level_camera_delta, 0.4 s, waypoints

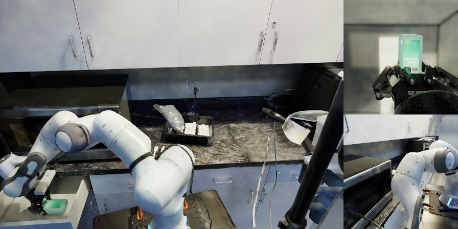R -626 948 684, 26 96 2, 8 0 -100, 68. Camera 818, 0 50 86, 100 0 0

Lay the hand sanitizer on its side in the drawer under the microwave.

R498514500500500500460
